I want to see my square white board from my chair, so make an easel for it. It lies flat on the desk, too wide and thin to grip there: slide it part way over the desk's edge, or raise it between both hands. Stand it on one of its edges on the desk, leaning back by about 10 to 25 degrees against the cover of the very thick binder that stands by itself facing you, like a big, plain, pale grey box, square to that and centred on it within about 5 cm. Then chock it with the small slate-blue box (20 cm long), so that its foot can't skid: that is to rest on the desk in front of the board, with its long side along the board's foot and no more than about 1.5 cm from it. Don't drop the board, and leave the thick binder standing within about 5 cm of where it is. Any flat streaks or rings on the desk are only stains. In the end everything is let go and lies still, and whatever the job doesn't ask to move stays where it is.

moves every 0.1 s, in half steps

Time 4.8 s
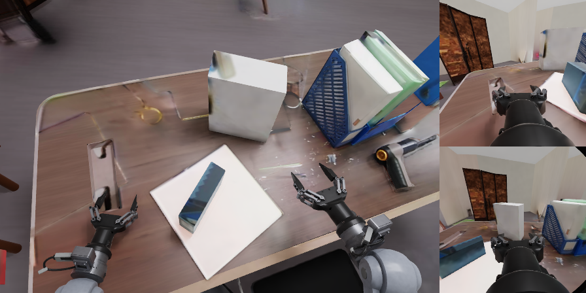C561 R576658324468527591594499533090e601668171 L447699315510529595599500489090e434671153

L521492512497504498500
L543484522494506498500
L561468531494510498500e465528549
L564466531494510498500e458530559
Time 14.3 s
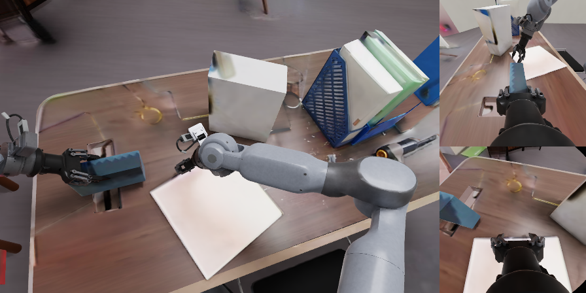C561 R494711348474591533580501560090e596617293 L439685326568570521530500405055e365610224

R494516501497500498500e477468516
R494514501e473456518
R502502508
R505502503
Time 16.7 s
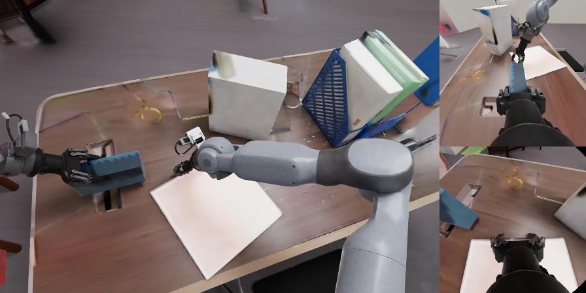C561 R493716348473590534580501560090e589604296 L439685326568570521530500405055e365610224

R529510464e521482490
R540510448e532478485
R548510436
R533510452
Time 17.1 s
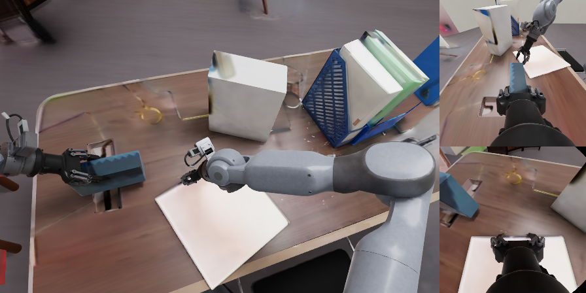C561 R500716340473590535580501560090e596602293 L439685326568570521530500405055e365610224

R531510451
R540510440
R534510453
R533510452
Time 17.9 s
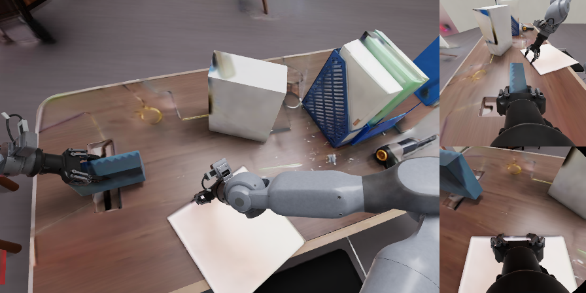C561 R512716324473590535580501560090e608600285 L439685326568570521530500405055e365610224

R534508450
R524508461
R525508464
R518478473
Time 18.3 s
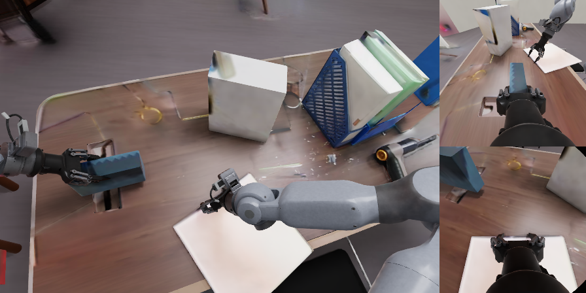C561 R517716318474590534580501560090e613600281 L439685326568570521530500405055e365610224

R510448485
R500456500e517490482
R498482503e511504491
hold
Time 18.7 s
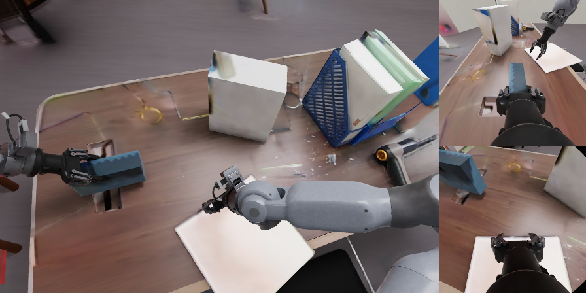C561 R517710317474591533580501560090e616598277 L439685326568570521530500405055e365610224

hold
hold
R508494491499504509500
R520488482498508518500
R531486468496514527500
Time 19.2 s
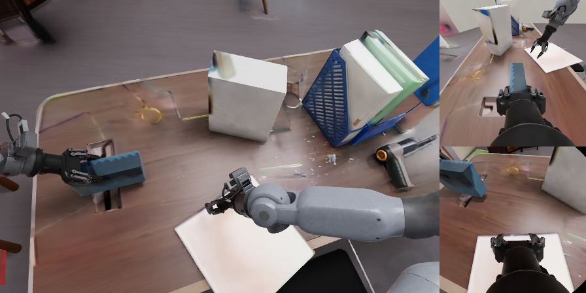C561 R520708315467588534582509557090e623599270 L439685326568570521530500405055e365610224

R537486460496518531500
R541490453494520534460
R539492454495518535460
R541496453495520533465
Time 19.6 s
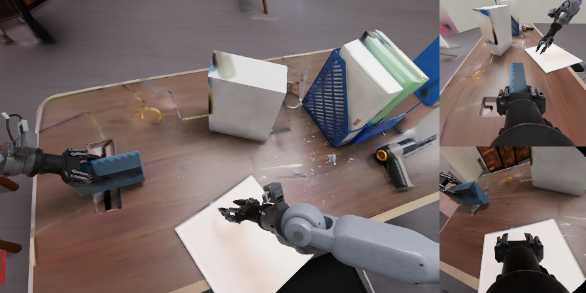C561 R528705307451579538584530546056e637604244 L439685326568570521530500405055e365610224

R541496450495522533483
R539496449496520534494
R540498448495520533500
R542498449495522533500
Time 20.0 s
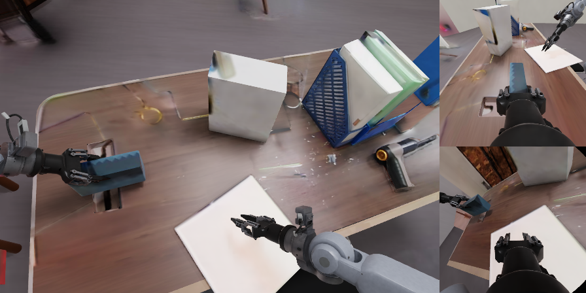C561 R535703297439566544579551533045e643607217 L439685326568570521530500405055e365610224

R542496449496522534500
R545500444496524531500
R548500443496524531500e485472415
R546498439498524532500e483464436
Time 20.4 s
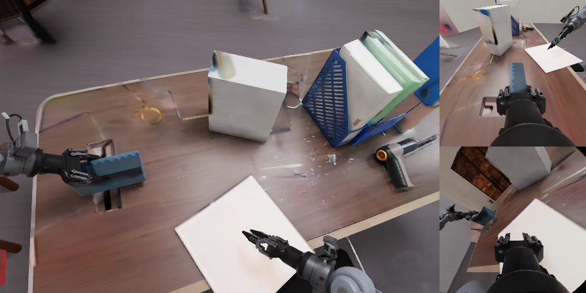C561 R543700286432550553568570521045e640604195 L439685326568570521530500405055e365610224

R550502440497524529500
R532508459496514517500
R531506461497514515500
R535492451500520524500
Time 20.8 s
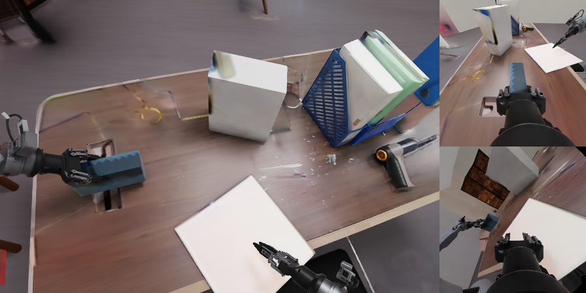C561 R550699277432539562558581513045e638600187 L439685326568570521530500405055e365610224

R532506456498516518500
R529506457499516516500e497490493
R535496449500520524500e496492492
R528506451496514517500
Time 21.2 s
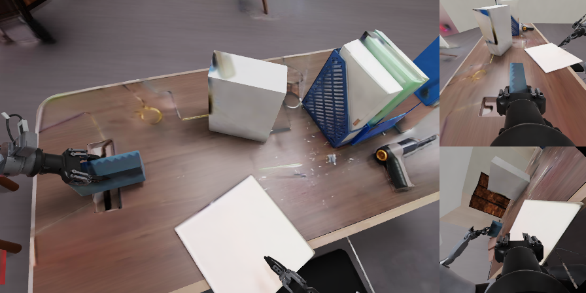C561 R556698268434529569546588507045e636599183 L439685326568570521530500405055e365610224

R531508454499516516500
R533496448503522524500
R530510453498516518500
R527510453498516518500
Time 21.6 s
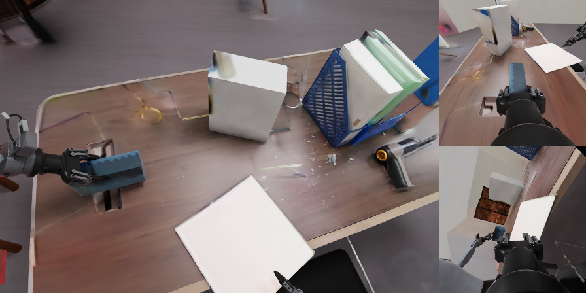C561 R561698259439519577534594503045e634601178 L439685326568570521530500405055e365610224

R531504446502522523500
R523512455499516516500
R521518459500516517500
R526518450503522524500
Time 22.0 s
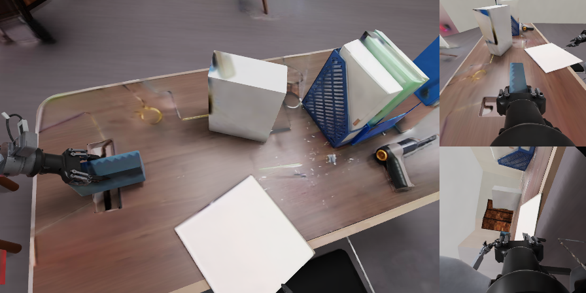C561 R566698250448509585519598501045e629607169 L439685326568570521530500405055e365610224

R524538444499526526500
R515542460500522522500e420566405
R511534473500516517500e419552413
R511530491502512508500
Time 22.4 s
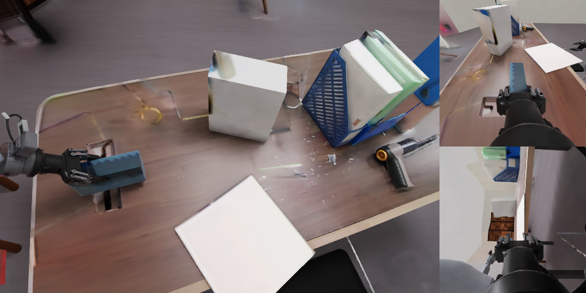C561 R568705242458503591505600499045e617617154 L439685326568570521530500405055e365610224

R506528502502506504500
R499526502501504506500e451536465
R498522499e441532458
R506518502502506501500
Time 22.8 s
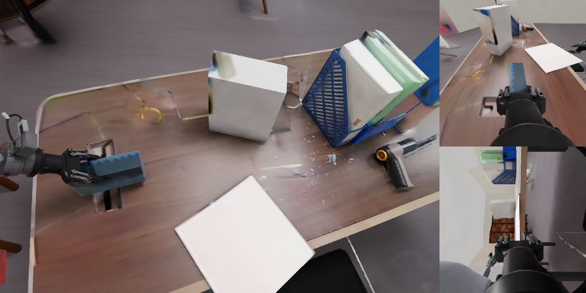C561 R568710242461501592501600499045e608624147 L439685326568570521530500405055e365610224

R505516503
R500516500501504503500e458524476
R498516499e449524472
R504514501499504502500
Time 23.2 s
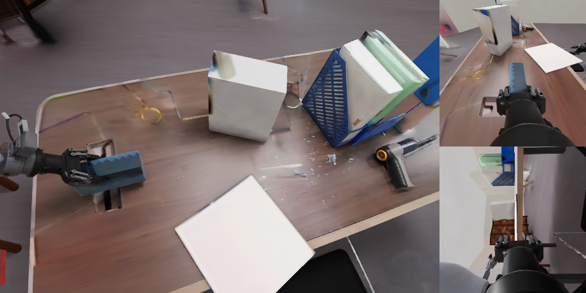C561 R568713242463500593499600500045e600629143 L439685326568570521530500405055e365610224

R505506503
R502504501e489506495
Re489506495
hold
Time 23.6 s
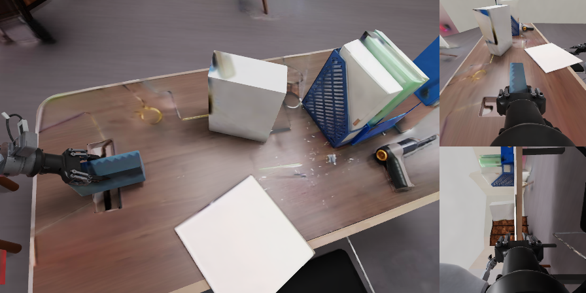C561 R569713243464500593499600500045e598630143 L439685326568570521530500405055e365610224

hold
hold
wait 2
R494500520500500500483
R487500537500500500483
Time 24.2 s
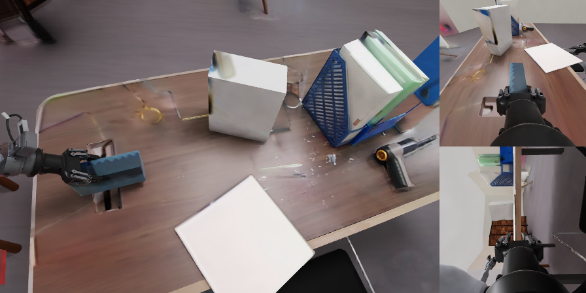C561 R568714245464501593500600499036e598631143 L439685326568570521530500405055e365610224

R480494559503500502489e475528495
R476494568e467536495
R484492552
R489492538503500499491
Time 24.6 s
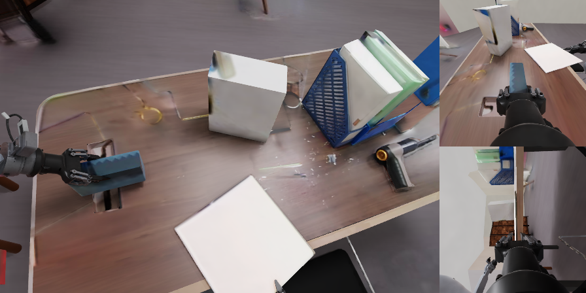C561 R564714255464500593499600500028e594636142 L439685326568570521530500405055e365610224

R486498534501500498491
R490494525503500499474e485514497
R494494508502500501478e486506495
R502498501500500500489
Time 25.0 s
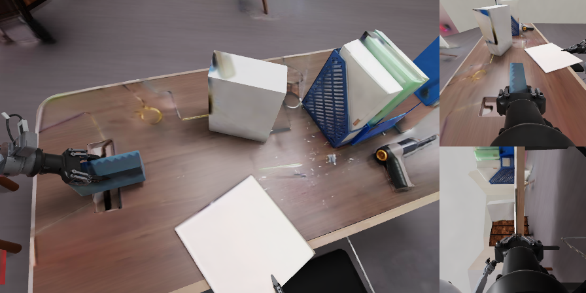C561 R563714259464500593499600500005e592638142 L439685326568570521530500405055e365610224

hold
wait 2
R499478504
R500460507501498498496
R502428526505490489496
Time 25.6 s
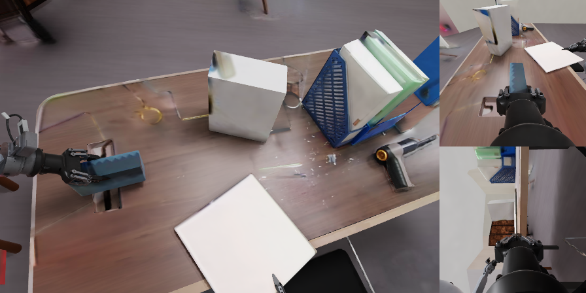C561 R563710260462501592502600499005e594634142 L439685326568570521530500405055e365610224

R504408544507482483496
R500396558510476478496
R496398560511474476496e548456518
R496434538510484485496e522478510
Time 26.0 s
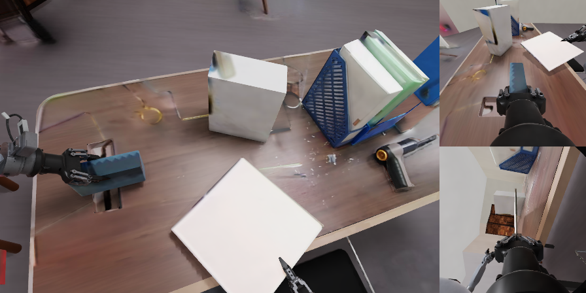C561 R564692270449504586517598506005e603625144 L439685326568570521530500405055e365610224

R498472513505496496496
R497496501
R497494501
R497492501
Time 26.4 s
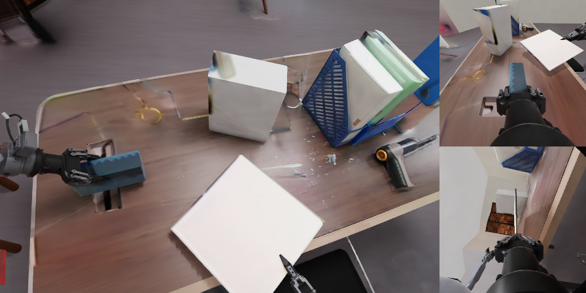C561 R563691271448504585518598507005e604624145 L439685326568570521530500405055e365610224

R499494502
R499494502
R499494502
R499494502
R499494502
R499494502
R499496502
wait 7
R496488517505492496496
R490476532508484491496
R485462555514476483496
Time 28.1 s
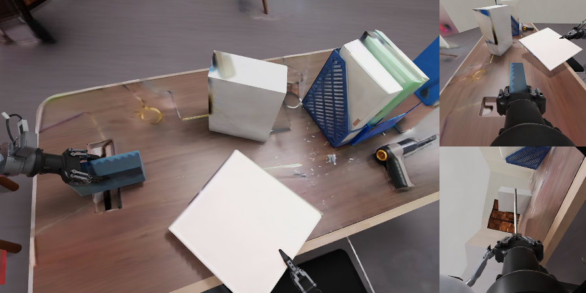C561 R562688275442502582520597512005e608626148 L439685326568570521530500405055e365610224

R478454568518472481496
R477446574519470479496
R477448574519470479496
R475446572519470479496
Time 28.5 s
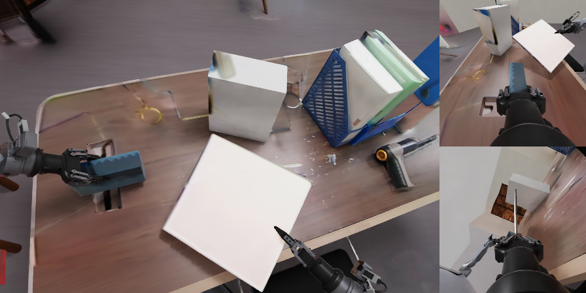C561 R556677289426501568529591529005e621630162 L439685326568570521530500405055e365610224

R476446571517472478496
R477446569518472476496
R476444571518472476496e567478611
R477442569518472476496e565460621
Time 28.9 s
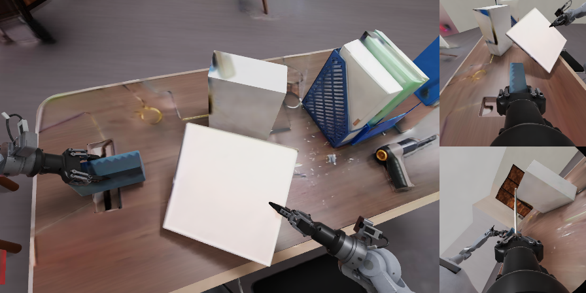C561 R551666303414507551534582546005e633628183 L439685326568570521530500405055e365610224

R478440568518474476496
R478438568517474475496
R478438568517474475496e535424623
R479436563515476474496e525414621
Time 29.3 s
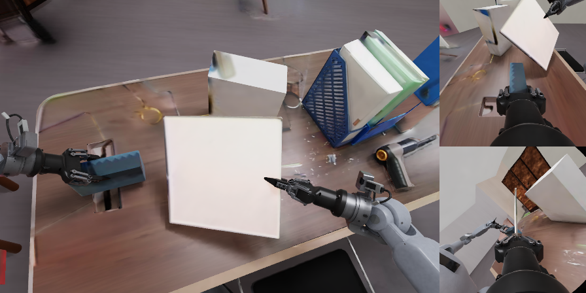C561 R545654315408517535536570562005e642616207 L439685326568570521530500405055e365610224

R480438561516476472496
R480438559515476471496
R482438558515478471496
R483438554516480470496
